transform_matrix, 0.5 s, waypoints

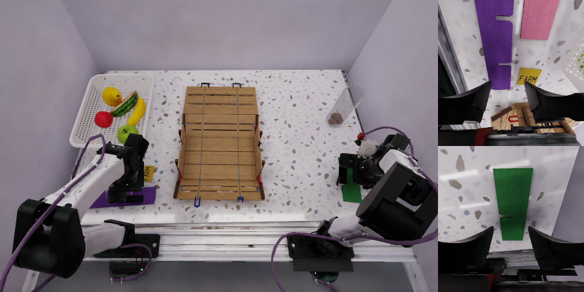R 205 -451 24, 29 -3 -96, -13 -99 -1, 86. L 182 292 44, 5 34 -94, 99 11 9, 82. Camera -118 14 850, 50 0 -87, 0 -100 0
right matrix: 0.949 -0.127 0.290 0.205 -0.124 -0.992 -0.027 -0.451 0.291 -0.010 -0.957 0.024; gripper: 0.086
left matrix: -0.137 0.989 0.047 0.182 0.934 0.113 0.339 0.292 0.330 0.090 -0.940 0.044; gripper: 0.082

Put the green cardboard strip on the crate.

right matrix: 0.947 -0.121 0.299 0.209 -0.116 -0.993 -0.035 -0.456 0.301 -0.001 -0.954 0.011; gripper: 0.087
left matrix: -0.074 0.997 -0.037 0.161 0.917 0.082 0.390 0.303 0.391 -0.005 -0.920 0.038; gripper: 0.083
